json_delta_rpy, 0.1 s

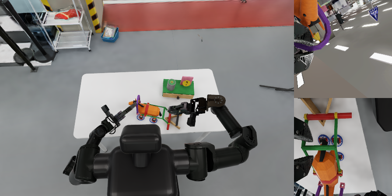R 393 -195 155, 16 69 -71, 17 69 71, 30. L 416 43 244, 44 -79 42, -58 11 81, 13. Camera -96 -15 1280, 47 -2 -88, -3 -100 0

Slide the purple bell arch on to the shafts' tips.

{"left": {"position": {"x": -0.1, "y": -0.3, "z": -2.7}, "grip": 0.00}}
